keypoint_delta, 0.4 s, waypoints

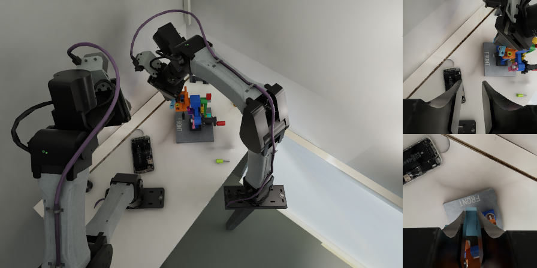R -106 645 484, -53 83 13, 23 -1 97, 14. L -198 512 352, 7 51 86, 99 -17 2, 26. Camera 837, 1 88 47, 100 -1 0

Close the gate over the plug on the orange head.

R508501514505499468487501442 L500499500503500500494502500
